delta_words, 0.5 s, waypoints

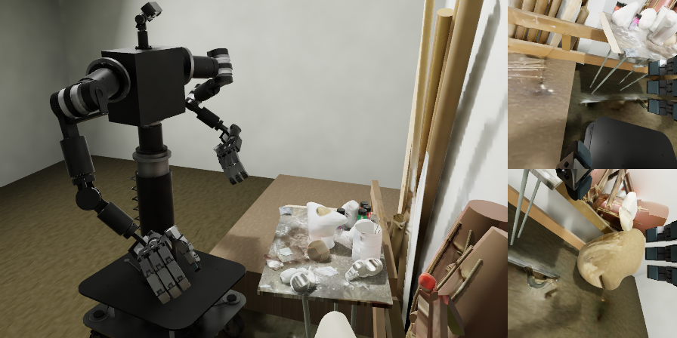R -201 799 1236, 62 77 -16, 34 -8 94, 114, tips -112 -40 144, -161 -173 131, -137 -196 130, -110 -215 123. L -93 815 2162, 44 90 8, 48 -16 -86, 114, tips -112 41 144, -161 174 130, -136 197 129, -109 215 122. Base. Head 28 52. Camera 895, 0 34 94, 100 0 0

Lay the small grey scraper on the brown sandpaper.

R right 0 tipaway 0i500500500 L right 0 tipaway 0t500500500i501499500m500500500r500500500 B526498489 E500500
